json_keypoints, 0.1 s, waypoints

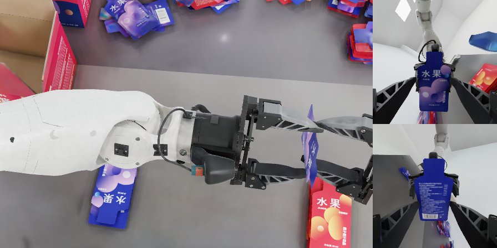R 347 -137 174, 27 95 -12, 50 -4 87, 64. L 329 -119 187, -8 -100 1, -50 3 -87, 76. Camera 98 28 787, 39 3 -92, 9 -100 0
{"right": {"points": [314.1, -251.5, 187.7, 325.8, -135.4, 137.1, 367.9, -138.4, 210.1]}, "left": {"points": [338.1, 0.2, 185.8, 304.4, -117.9, 145.5, 352.7, -120.8, 228.9]}}

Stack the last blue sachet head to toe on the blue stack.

{"right": {"points": [314.7, -251.7, 188.1, 327.1, -135.9, 138.9, 366.6, -138.2, 208.5]}, "left": {"points": [337.8, -1.5, 185.1, 307.8, -119.8, 151.5, 348.3, -122.4, 221.0]}}
